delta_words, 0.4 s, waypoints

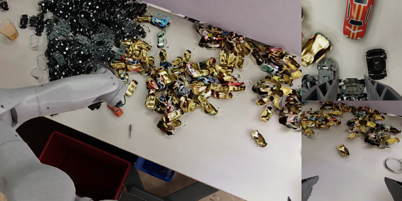R 438 907 -7, -2 58 81, 100 1 1, 78. L -187 1040 363, -23 94 26, -60 7 -80, 30. Camera 1099, 0 95 31, 100 0 0

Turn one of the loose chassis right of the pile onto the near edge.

L right 5 up 31 near 18 tipnear 3 ccw 6 tipright 13 close 10
